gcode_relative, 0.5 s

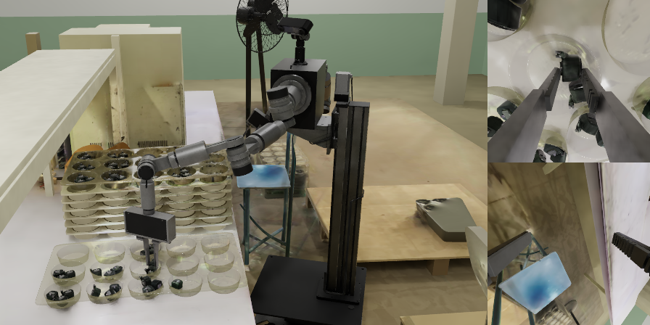R 394 -408 58, 55 -1 -84, 84 -2 55, 92. L 404 795 40, 0 0 -100, -99 16 0, 24. Base. Head 59 43. Camera -263 2159 921, 24 -91 -34, -97 -26 0

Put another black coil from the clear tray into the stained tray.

T2 G91 G1 X-0.8 Y-4.2 Z55.2 A-0.2 B0.6 C3.5 S0.0
